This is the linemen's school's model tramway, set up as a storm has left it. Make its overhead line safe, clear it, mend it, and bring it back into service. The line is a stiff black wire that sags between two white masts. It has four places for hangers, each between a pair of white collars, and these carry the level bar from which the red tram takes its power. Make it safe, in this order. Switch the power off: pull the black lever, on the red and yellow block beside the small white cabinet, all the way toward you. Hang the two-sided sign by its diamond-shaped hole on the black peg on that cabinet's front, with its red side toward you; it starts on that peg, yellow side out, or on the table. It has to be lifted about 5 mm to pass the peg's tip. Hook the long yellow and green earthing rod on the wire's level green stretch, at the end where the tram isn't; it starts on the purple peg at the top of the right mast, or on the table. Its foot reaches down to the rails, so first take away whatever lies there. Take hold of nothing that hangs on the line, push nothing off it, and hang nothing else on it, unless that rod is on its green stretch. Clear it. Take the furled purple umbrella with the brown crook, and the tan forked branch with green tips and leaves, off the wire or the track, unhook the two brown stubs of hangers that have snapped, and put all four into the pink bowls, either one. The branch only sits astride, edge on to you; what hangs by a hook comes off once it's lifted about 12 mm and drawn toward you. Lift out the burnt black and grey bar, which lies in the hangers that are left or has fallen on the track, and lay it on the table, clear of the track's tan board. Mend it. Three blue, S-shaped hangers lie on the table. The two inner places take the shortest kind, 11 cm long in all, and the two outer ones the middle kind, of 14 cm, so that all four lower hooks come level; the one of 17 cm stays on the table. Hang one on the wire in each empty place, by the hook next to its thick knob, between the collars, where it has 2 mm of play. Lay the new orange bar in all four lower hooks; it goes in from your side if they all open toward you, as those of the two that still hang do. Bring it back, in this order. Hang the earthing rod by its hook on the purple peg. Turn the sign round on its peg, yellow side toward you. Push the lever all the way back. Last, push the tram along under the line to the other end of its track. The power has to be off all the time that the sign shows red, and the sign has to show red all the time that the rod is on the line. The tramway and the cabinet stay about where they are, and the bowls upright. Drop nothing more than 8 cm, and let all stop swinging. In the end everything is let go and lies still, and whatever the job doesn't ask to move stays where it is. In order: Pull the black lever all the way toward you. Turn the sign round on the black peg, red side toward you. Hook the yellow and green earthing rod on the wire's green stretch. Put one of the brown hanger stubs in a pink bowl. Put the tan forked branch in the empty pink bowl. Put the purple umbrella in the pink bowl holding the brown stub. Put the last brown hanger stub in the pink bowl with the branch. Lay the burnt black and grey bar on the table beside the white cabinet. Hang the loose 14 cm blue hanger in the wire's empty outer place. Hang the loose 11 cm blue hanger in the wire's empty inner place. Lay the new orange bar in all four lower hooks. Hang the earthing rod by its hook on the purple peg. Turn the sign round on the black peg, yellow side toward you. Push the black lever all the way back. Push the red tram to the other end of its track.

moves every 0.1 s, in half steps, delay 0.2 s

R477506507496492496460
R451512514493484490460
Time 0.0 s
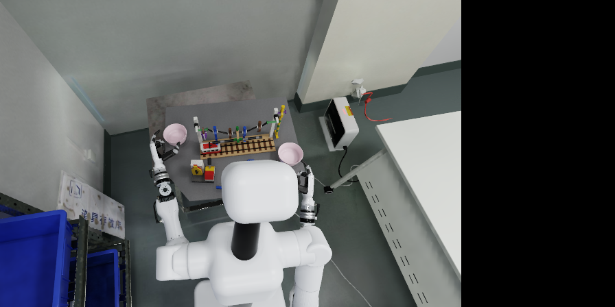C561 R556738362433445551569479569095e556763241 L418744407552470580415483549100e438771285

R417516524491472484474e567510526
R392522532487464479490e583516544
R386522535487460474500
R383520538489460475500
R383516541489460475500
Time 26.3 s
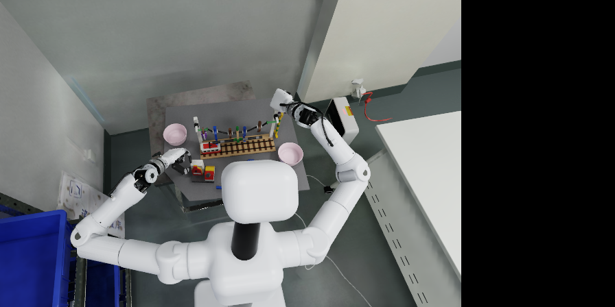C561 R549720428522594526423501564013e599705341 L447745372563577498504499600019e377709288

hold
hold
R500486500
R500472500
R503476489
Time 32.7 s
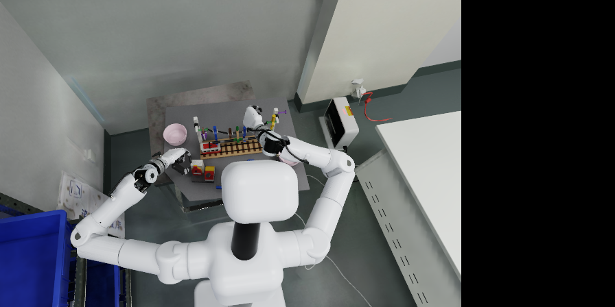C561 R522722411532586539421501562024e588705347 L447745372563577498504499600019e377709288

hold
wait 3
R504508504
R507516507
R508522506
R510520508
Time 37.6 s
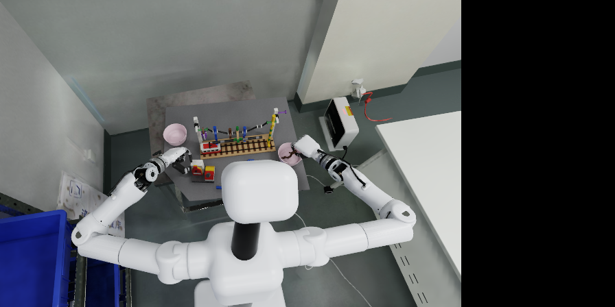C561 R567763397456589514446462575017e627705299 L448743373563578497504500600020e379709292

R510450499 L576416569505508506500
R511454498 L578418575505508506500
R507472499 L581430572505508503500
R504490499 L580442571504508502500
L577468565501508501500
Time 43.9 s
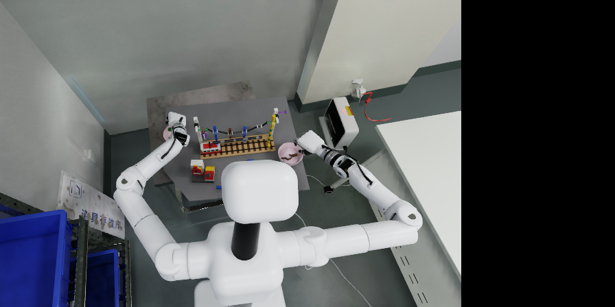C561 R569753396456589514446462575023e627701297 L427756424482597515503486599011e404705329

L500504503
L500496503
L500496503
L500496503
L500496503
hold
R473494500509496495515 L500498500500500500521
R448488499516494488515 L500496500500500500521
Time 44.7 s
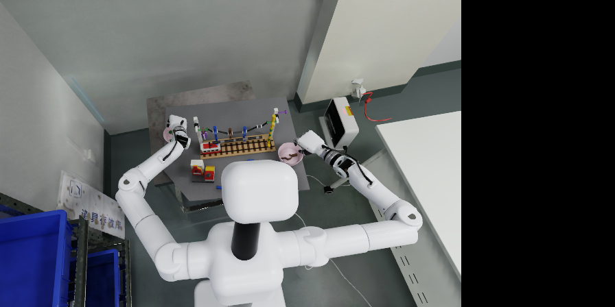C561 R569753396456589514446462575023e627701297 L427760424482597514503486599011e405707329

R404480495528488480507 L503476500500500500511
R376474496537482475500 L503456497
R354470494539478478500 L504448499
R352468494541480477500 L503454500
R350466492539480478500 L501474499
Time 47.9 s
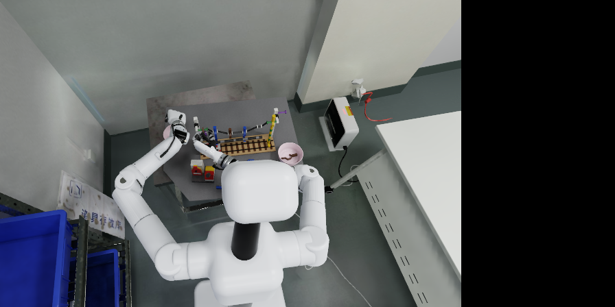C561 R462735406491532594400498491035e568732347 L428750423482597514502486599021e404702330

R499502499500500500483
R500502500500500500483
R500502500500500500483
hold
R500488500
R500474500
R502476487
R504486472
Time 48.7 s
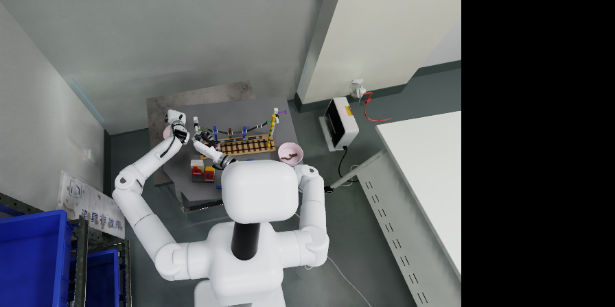C561 R462735406491532594400498491023e568732347 L428750423482597514502486599021e404702330

R508498464499500501490
R512502462496502501490
R534506466488508505490
R553508469482510510490
R583516479477514516490
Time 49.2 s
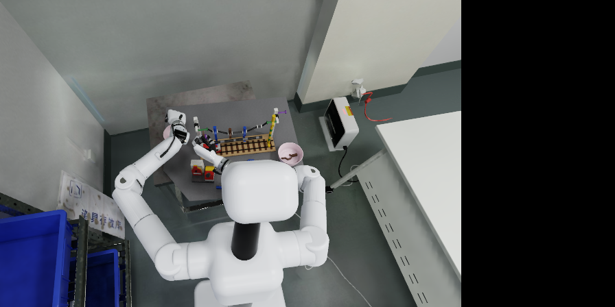C561 R464732398492534594400496493023e570733346 L428750423482597514502486599021e404702330

R607520487472518517490
R629526497471520518490
R639528502469520520490e601516433
R647534505468522518490e605506425
R644544502467520517490
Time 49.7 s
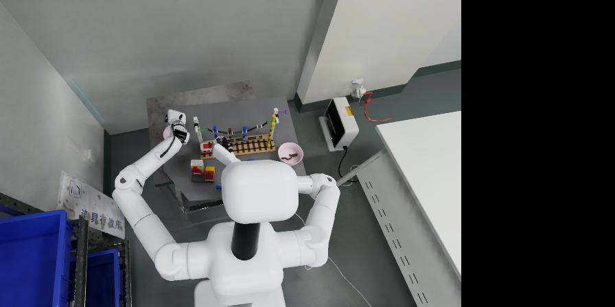C561 R487734394496554584403479509023e586736338 L428750423482597514502486599021e404702330

R647536505468520515490
R650532508470522514490
R650534508470522514490
R650534505470522514490e581438408
R647534508470522514490e568432412
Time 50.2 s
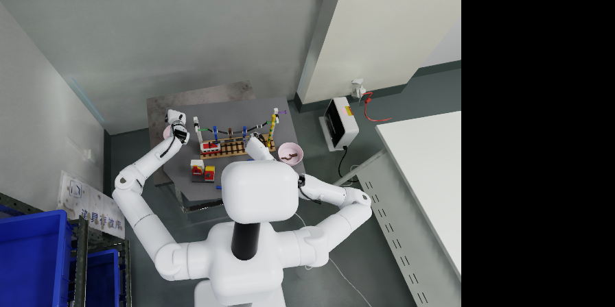C561 R521741396496576565411467533023e610730319 L428750423482597514502486599021e404702330

R639550502467520514490
R620542505472518511490
R600536504477516507490
R569530502483514508490
R552526504488512505490
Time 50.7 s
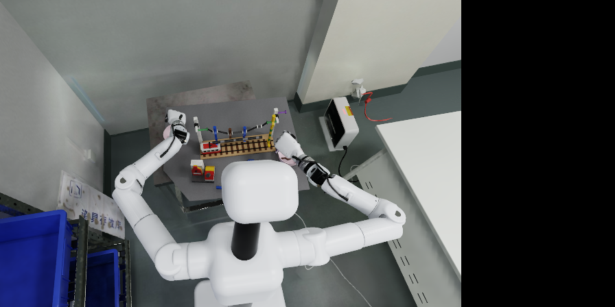C561 R552749397490589544424465555023e624714302 L428750423482597514502486599021e404702330

R531526502490506504490
R520528501494504503490
R508536500
R503544500
R499542499
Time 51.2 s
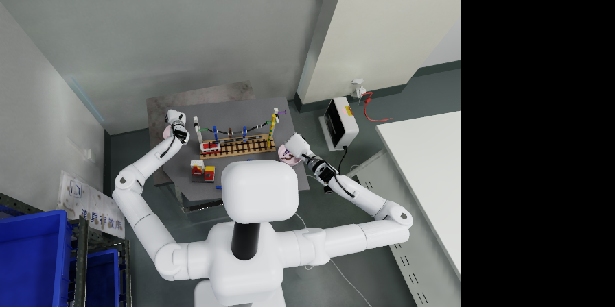C561 R562756398489593536430467563023e626711299 L428750423482597514502486599021e404702330

R497538500
R497520500
R497506500
hold
hold
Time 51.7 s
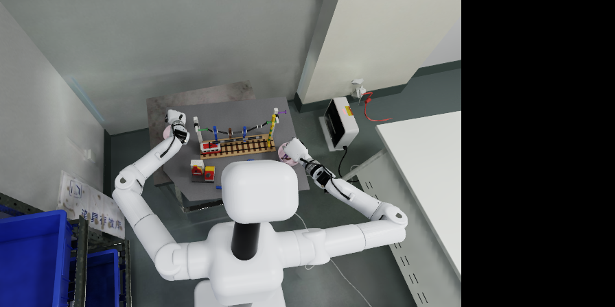C561 R562764398489593536430468563023e625715300 L428750423482597514502486599022e404701329

R500496500500500500523 L506480489500504497500
R500496500500500500523 L515458478499508493500
R501476499500500500514 L524422467498512489500
R502458496 L533398456497516484500
R503450495 L539390457498518483500
R503454495 L543396458498520483500
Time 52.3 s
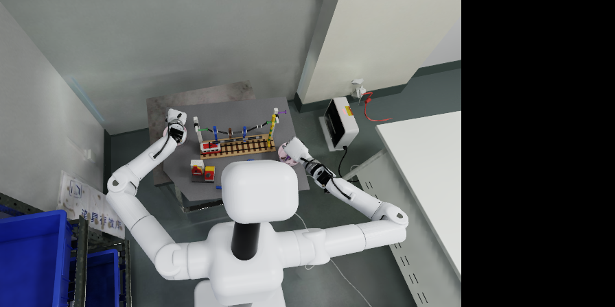C561 R562762398489593535430467564034e625713299 L432740417489599512509489599022e400697326

R503472497 L553414466497520484500
R503490500 L558426472496518487500
L569448478495518488500
L576460486494520487500
L584478492491520487500
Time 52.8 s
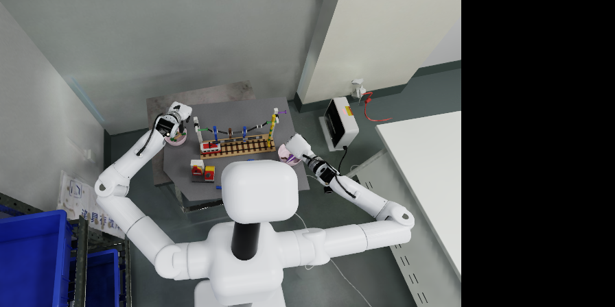C561 R562755397489593536430467563034e626709298 L446719407505600508525492597022e398688323

L589488498491520487500e542510538
L600506504489522488500e552518542
L606520510488524487500
L600534515487524485500
L589540522487524485500
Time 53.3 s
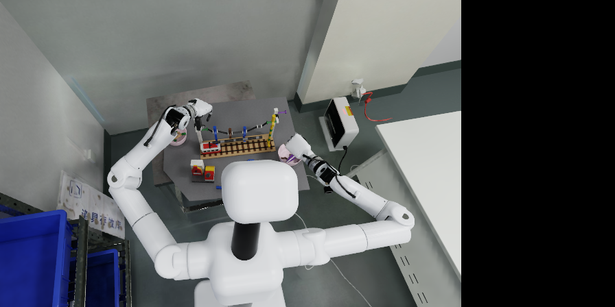C561 R562755397489593536430468563034e626709298 L469716406516599497542496591022e407689331

L572552524485524486500
L561556523488524487500
L538550512492514491500
L523544501496504496500
L510524499
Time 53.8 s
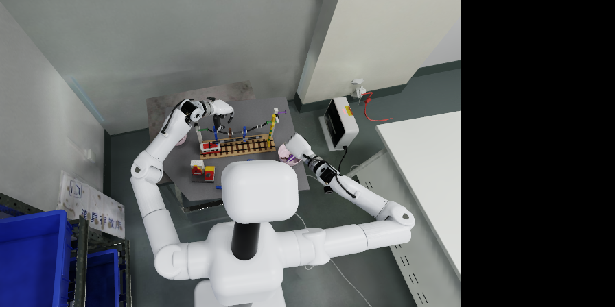C561 R562755397489593536430468564034e626709298 L487726411525595482561499579022e421694339

L503512497
hold
hold
hold
hold
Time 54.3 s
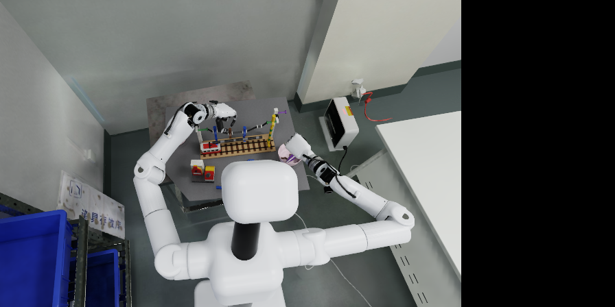C561 R562755397489593536430468564035e626709298 L489731410526595481562499579022e422697340

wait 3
L501508499
L504516496
L506522495
L504522496
L502514496497500500495
L500506497497500500495
L500502500499500501478
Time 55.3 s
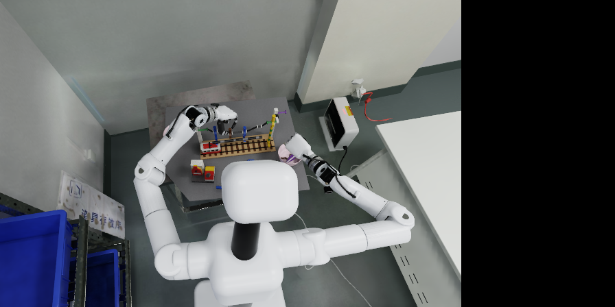C561 R562755397489593536430468564035e626709298 L491734410526594481562499579022e422700340

L500502500500500500480
L501502499500500500493
L501502499500500500493
L500502500500500500493
hold
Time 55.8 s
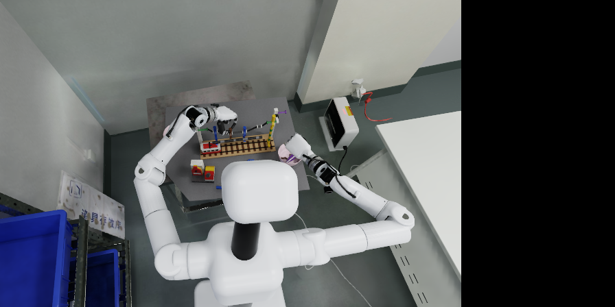C561 R562755397489593536430468564035e626709298 L490735410527594480561499579012e422700340

L500494500
L500486500
L500480500
L501476501
L505484490
L505490479
L502494469499500501493
L497494467499498501493
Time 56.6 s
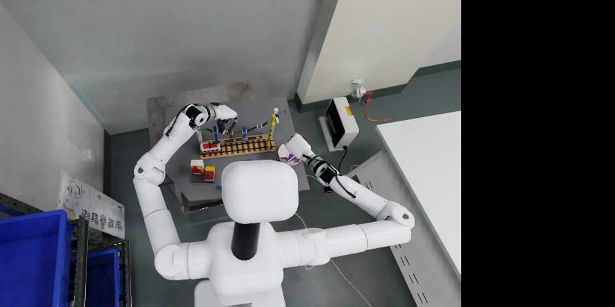C561 R562755397489593536430468564035e626709298 L491732408526594480561500579012e421698339

L483480472498490507493
L466466477496482514493
L446448482496478520493
L427442482496476522493
L407442487499474523493
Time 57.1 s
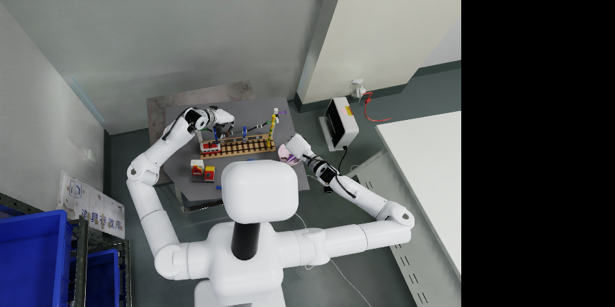C561 R562755397489593536430468564035e626709298 L486728400521595478553508584012e417694337

L397446490500474521493
L394462501503474519493
L398476509506476516493
L403496517508478515493
L409508528511478512493
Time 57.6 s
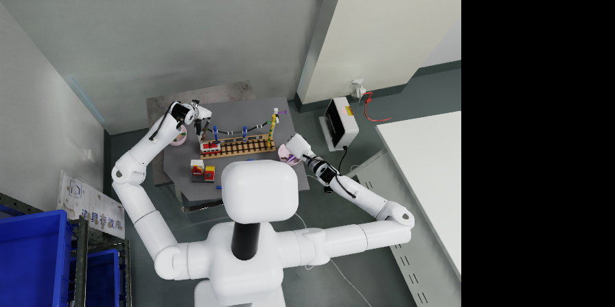C561 R562755397489593536430468564035e626709298 L461717398507598480530517594012e410684332

L413526541512480511493
L414538551514480509493
L416556562514478506493
L420566569515478505493
L428582567514480504493
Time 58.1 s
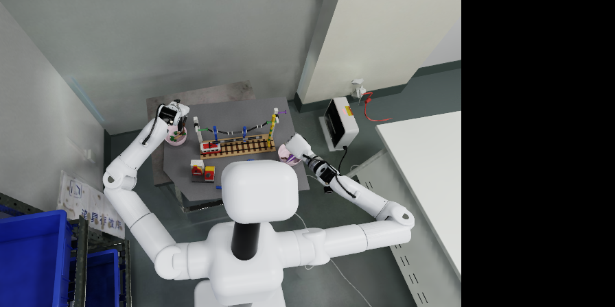C561 R562755397489593536430468564035e626709298 L438722409499600492511508599012e404686328

L439588563513480502493
L452594554511482501493
L462594545511482498493
L479588522506488497493
L493582507
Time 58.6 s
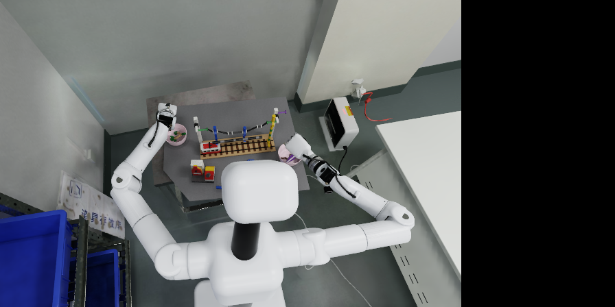C561 R562755397489593536430468564035e626709298 L422742426497600506493494600012e405698330

L499560501
L499544499
L500520500
L500506500
hold
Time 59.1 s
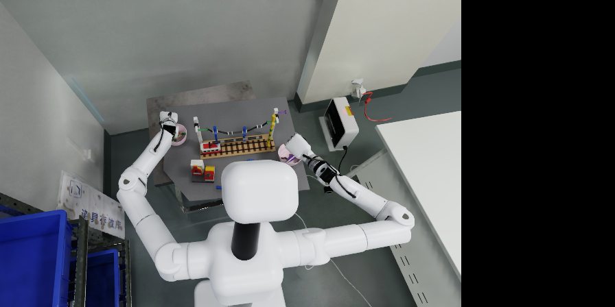C561 R562755397489593536430468564035e626709298 L420758428498600507489492599012e406706330

hold
R483498502504502510489 L499498501501500499520
R464496505509504519489 L499498501501500499520
R433500506511508533500 L500478500500500500510
R412500509516510545500 L500458500
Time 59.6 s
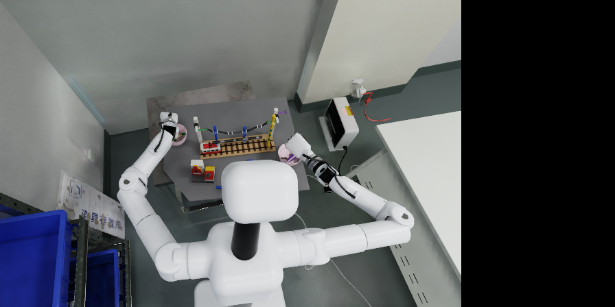C561 R561753398486591538432463564032e626711299 L420758428498600508489492599016e406706330

R396500510519508551500 L501446501
R393504510517510552500 L501450501
R393504513516510553500 L501470501
R393504516517510555500 L501488501
R400510523517510552500e381636502
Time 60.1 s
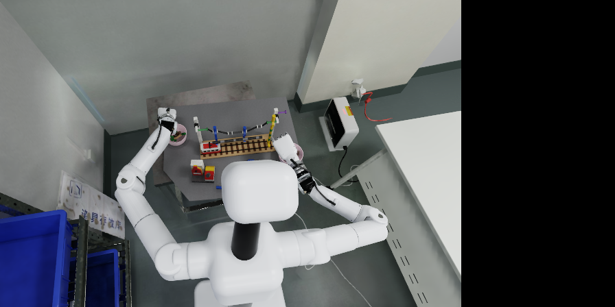C561 R540752401459573555459431560030e616734303 L420750428498600507489492599021e406702331

R402516529516510550500e364626496
R425524527508506536500
R445524525502504520500
R474512516501502507500
R488502505
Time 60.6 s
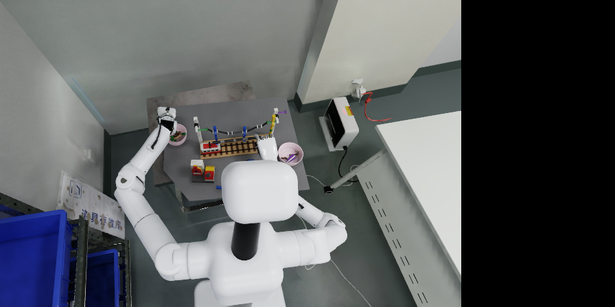C561 R520755408442546567492414551030e592760305 L420749428498600508489492599021e405702331

hold
hold
hold
R494504505
R488508511
R485508513
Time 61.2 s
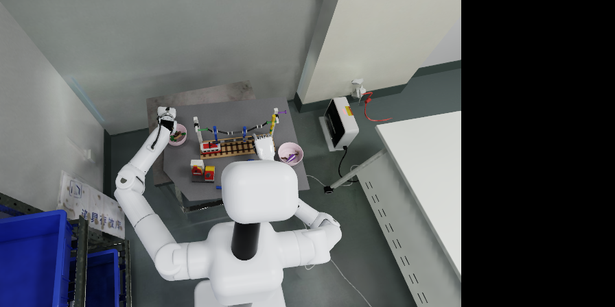C561 R518756410441544568494414551030e587762306 L420749428498600508489492599021e405702331

R485506513
R490502509501500501493
R494500503501500501493
R497502500500500500479
R497502500500500500481
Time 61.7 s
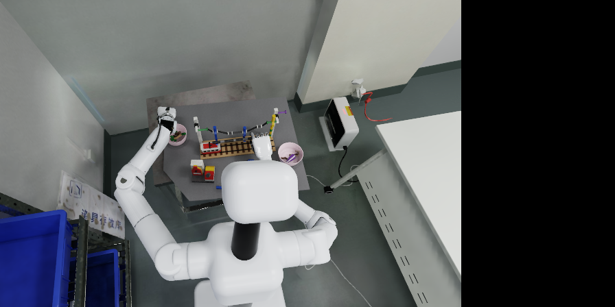C561 R515757412441544568494414550024e584763308 L420749428498600508489492599021e405702331

R499502501500500500494
R500502500500498500494
R500502500499498499494
hold
hold
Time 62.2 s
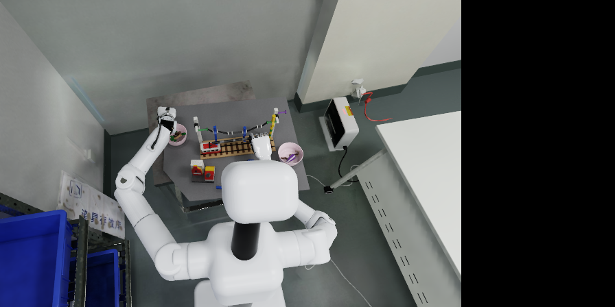C561 R515757412441544568494414550012e584763308 L420749428498600508489492599021e405702331

hold
hold
R500492494
R500484492
R500478492
R502480493
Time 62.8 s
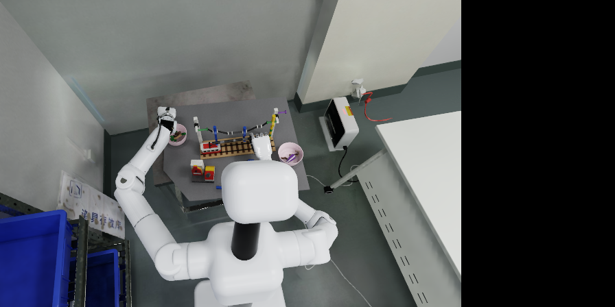C561 R515757412441545567493414551012e585763308 L420749428498600508489492599021e405702331

R504488483
R504494475
R503504465
R502504460497502500494e502512466
R488508463489504499494e487516474
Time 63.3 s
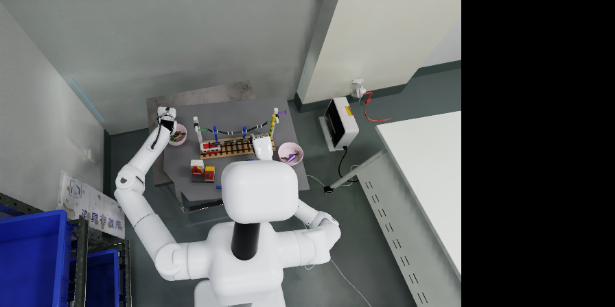C561 R515753408441544568493414550012e587763306 L420749428498600508489492599021e405702331

R469514463480504502494
R447512465474504501494
R434510468473506500494
R415508471470506503494e391538501
R401512473469506504494e360540491
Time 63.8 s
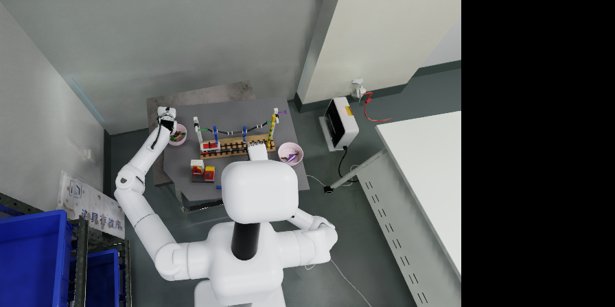C561 R509758398446557562493424564012e581766303 L420749428498600508489492599021e405702331

R396528465466504507494
R407528471467504505494
R430522479474502501494
R446520482480500502494e434502495
R471526491489500502494e464504487
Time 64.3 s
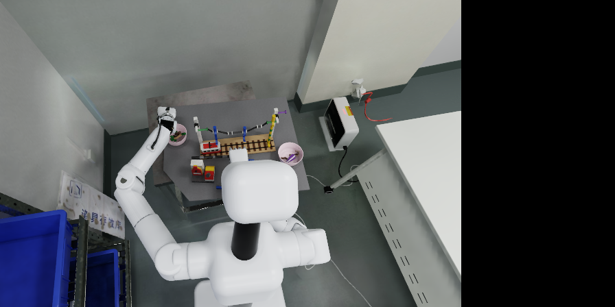C561 R489765391450573547497445583012e557771304 L420749428498600508489492599021e405702331

R485534495494500503494
R497536497
R500534497
R501520499
R501510499
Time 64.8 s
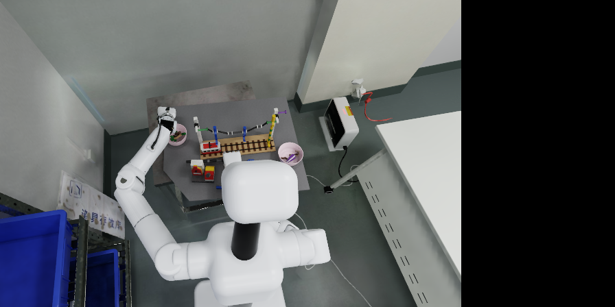C561 R484772390449575542498451587012e550772302 L420749428498600508489492599021e405702331

hold
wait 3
R500500500500500500522
R500500500500500500522
R503488497500500500509
R506476495
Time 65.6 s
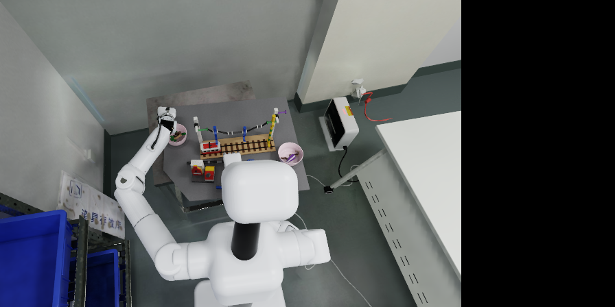C561 R484774390450576541498451587016e550772301 L420749428498600508489492599021e405702331

R509464495
R512460495
R514462495500500500500
R514466495497500500500
R521472500492498500496
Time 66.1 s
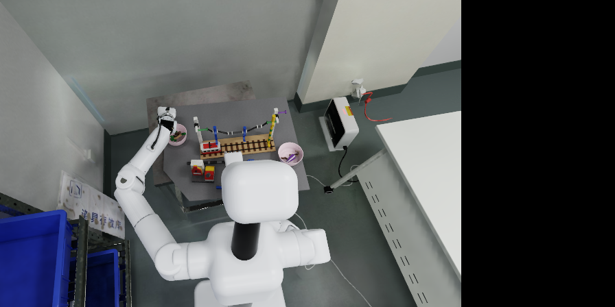C561 R486768388450576541498452588021e550772303 L420749428498600508489492599021e405702331

R527478503489498499500
R545480508483496499500
R559484509477494499500e548476556
R580486517475496496500e563470561
R596492524472496493500
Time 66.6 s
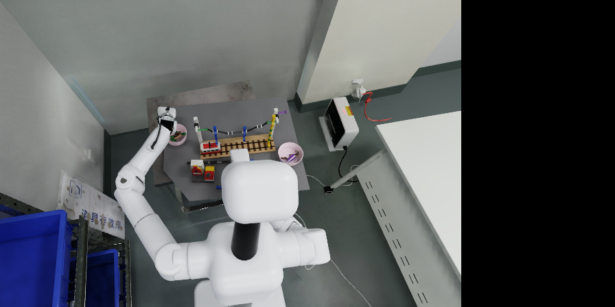C561 R493764387448581528495465594021e554770308 L420749428498600508489492599021e405702331

R589502522473494494500
R582510520473494494500
R567522518473496494500
R553526517476498494500
R525528510486498496500
